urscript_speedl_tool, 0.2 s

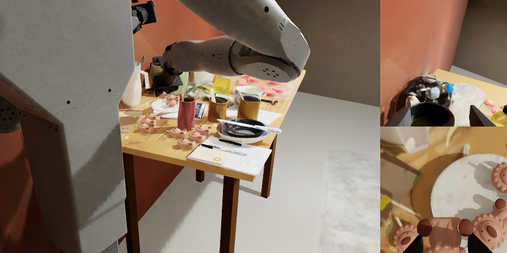R -108 376 1177, -32 78 54, 87 2 49, 36. L -155 84 1235, 16 -8 98, 97 -20 -17, 48. Camera 475, 0 40 92, 100 -1 0

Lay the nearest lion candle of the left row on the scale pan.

speedl(in_tool([0.005, 0.015, 0.019, 0.03, 0.01, -0.01]), a=5) # right
rq_move(170) # right
speedl(in_tool([0.000, 0.000, 0.000, 0.00, 0.00, 0.00]), a=5) # left
rq_move(116) # left
